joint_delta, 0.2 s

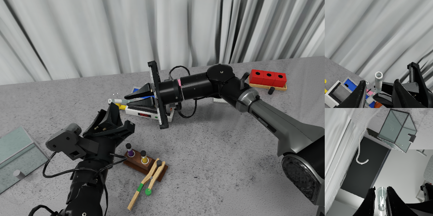R joints 19 114 -98 82 62 51, 385 76 199, 6 96 -26, -88 -7 -47, 9. L joints -49 66 -41 -65 -39 13, 330 128 236, 99 -16 1, -13 -74 66, 28. Camera 8 50 657, 60 -8 -80, -14 -99 0

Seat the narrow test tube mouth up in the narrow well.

R500500500500500500491 L519523489533514469500
